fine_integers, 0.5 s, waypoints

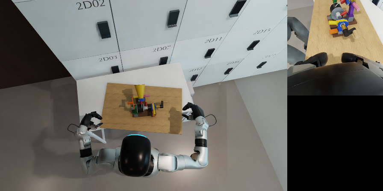R 300 -256 142, 6 79 -61, 100 -7 1, 25, tips -27 69 135, -27 100 127, -55 42 57. L 205 241 132, 20 -89 -41, 94 29 -16, 23, tips 26 66 128, 31 98 126, 56 43 50. Camera -14 -21 1181, 36 2 -93, 8 -100 1
30009,-25569,14209,-17413,-16325,-8598,2467,-2685,6892,13500,-2691,9992,12689,-5543,4183,5675,20491,24131,13242,11751,17763,-9524,2286,2593,6588,12782,3065,9831,12637,5629,4256,5003

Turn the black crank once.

38356,-16848,10365,-15760,-19176,-7267,3186,-2683,6905,13497,-2698,10015,12695,-5542,4184,5668,31251,13232,11530,6348,17441,-14476,3052,2612,6524,12794,3082,9890,12652,5628,4256,4999
